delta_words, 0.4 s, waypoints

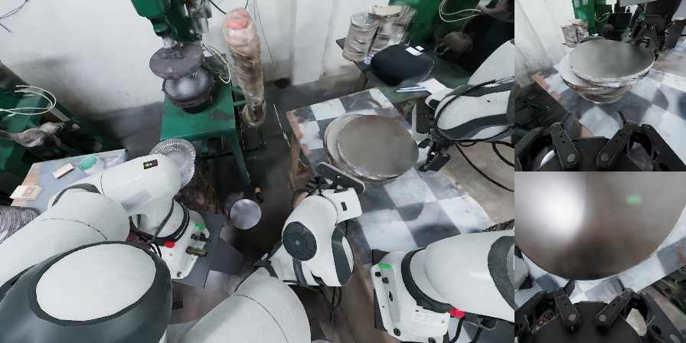R 460 594 350, 1 100 -3, 35 3 94, 90. L 194 616 289, 46 63 63, 80 2 -60, 90. Camera 708, -9 87 49, 99 10 0

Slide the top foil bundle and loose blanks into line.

R left 27 up 4 away 6 tipaway 2 cw 1 tipleft 1 L right 5 up 6 near 3 tipnear 1
